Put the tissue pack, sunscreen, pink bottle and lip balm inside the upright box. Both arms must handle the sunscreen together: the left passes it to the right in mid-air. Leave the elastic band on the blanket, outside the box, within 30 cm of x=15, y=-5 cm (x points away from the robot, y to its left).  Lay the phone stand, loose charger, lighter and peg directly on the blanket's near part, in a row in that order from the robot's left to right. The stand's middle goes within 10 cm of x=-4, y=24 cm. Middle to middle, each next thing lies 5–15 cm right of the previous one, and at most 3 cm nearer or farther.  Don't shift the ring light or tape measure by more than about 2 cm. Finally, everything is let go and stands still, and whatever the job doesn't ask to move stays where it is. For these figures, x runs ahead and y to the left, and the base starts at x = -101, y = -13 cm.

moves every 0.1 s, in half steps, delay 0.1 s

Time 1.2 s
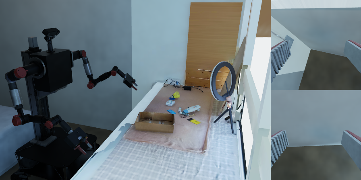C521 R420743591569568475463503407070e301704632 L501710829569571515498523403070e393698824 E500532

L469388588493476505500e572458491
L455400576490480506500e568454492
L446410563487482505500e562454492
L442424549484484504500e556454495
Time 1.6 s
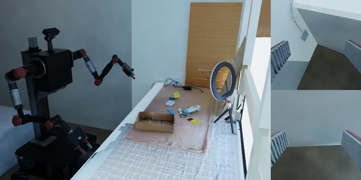C521 R420743591569568475463503407070e301704632 L493688847562575523512519403070e408689823 E500532

L441436535483488505500e550454495
L441448524483490505500e543456495
L446458515484492502500e537460496
L454466508486496502500e529466497
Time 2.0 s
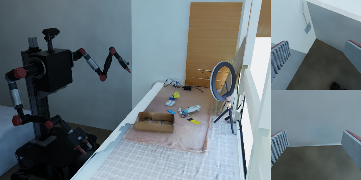C521 R420743591569568475463503407070e301704632 L480675854556581519520508402070e418680822 E500532

L462476502487498501500e523472499
L472484500489498500500e516480498
L485490500494498500500e510488498
L494496500e504496499
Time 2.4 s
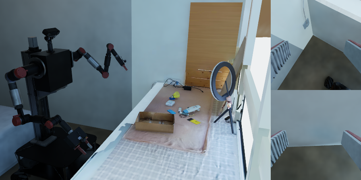C521 R420743591569568475463503407070e301704632 L473671854555583513522501402070e423675822 E500532

hold
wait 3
B504501494
B508502488
B511502484
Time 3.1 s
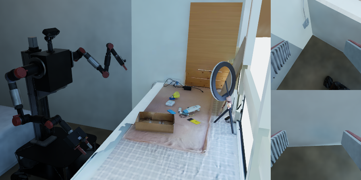C521 R420743590569568474463503407070e301704632 L473670854555583513522500402070e424674821 E500532

B513503481
B514504480
B514504479
B514504479
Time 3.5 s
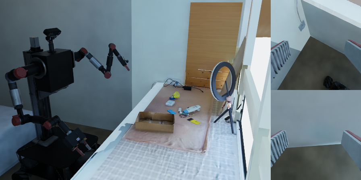C521 R418743586568568472460503408070e301704631 L480670848555583511519500402070e430674817 E500532

B514504479
B514504479
B514504479
B514504479
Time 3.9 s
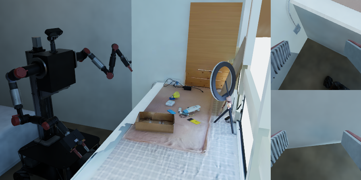C521 R416743582567568470457503410070e300704632 L488670841556583509515500401070e436674812 E500532

B513504479
B513504479
B513504479
B514504479
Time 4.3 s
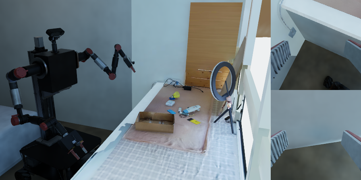C521 R413743577566568467453503412070e300704632 L495670833556583506511500401070e443674807 E500532

B514504479
B514503479
B514503479
B514504479
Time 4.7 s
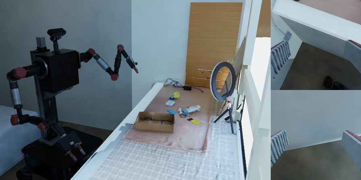C521 R410743572564568464449503414070e299704632 L504670824556583504506500400070e450674800 E500532

B514504479
B514504479
B513504479
B513504479
